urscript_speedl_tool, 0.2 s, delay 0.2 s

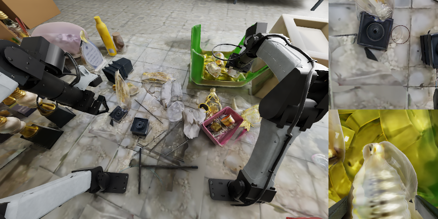R 383 418 506, 19 84 51, 91 5 -42, 61. L -276 343 217, 8 97 23, 95 -1 -31, 97. Camera 541, -2 87 50, 100 2 0

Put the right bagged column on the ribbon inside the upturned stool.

speedl(in_tool([0.002, -0.001, -0.002, 0.00, 0.00, 0.00]), a=5) # right
rq_move(110) # right
speedl(in_tool([0.000, 0.000, 0.000, 0.00, 0.00, 0.00]), a=5) # left
rq_move(0) # left
